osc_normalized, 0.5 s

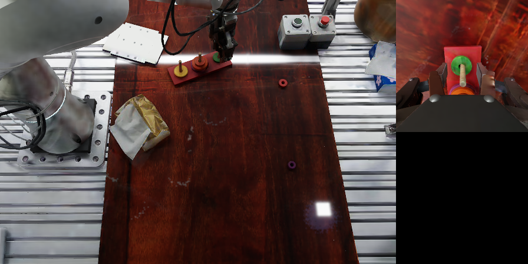R 417 221 40, 1 0 -100, 38 -93 0, 44. Camera 360 -353 847, -1 38 -93, 100 0 0

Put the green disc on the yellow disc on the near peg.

[0.001, -0.003, -0.039, 0.000, 0.000, 0.000, 0.06]
